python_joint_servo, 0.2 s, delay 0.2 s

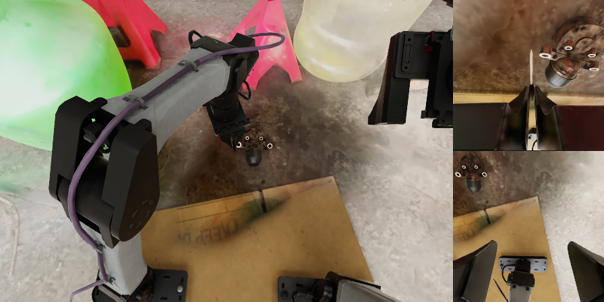R joints -11 85 109 -88 -6 -9, 268 -237 325, 46 2 -89, -1 -100 -3, 87. L joints -25 118 95 -64 1 -47, 332 14 86, 4 -3 -100, 37 -93 4, 6. Camera 78 1 629, 38 4 -92, 5 -100 -2
right.servo_j([-0.188, 1.475, 1.908, -1.536, -0.109, -0.151])
right.gripper.move(0.087)
left.servo_j([-0.439, 2.052, 1.652, -1.122, 0.009, -0.815])
left.gripper.move(0.006)

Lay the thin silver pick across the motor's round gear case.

left.servo_j([-0.476, 2.176, 1.842, -1.243, 0.007, -1.778])
left.gripper.move(0.000)
